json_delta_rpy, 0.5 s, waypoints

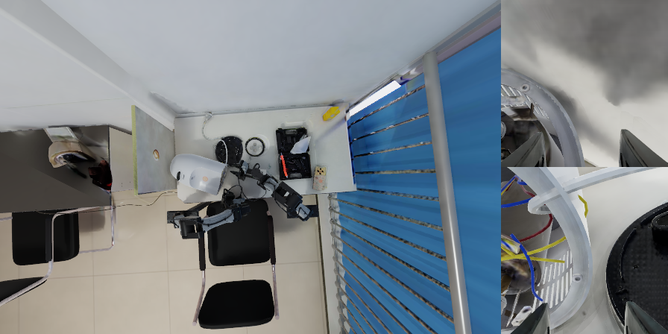R 302 44 64, 29 93 -21, 86 -35 -38, 44. L 149 109 40, 61 35 -72, -79 30 -53, 44. Camera 249 -73 1207, 5 1 -100, -4 -100 -1

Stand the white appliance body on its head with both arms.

{"right": {"position": {"x": 14.7, "y": 36.5, "z": 1.4}, "rotation": {"roll": -0.1, "pitch": 0.0, "yaw": 1.0}, "grip": 0.45}, "left": {"position": {"x": 21.0, "y": 36.3, "z": 1.3}, "rotation": {"roll": 5.9, "pitch": -2.4, "yaw": 3.6}}}
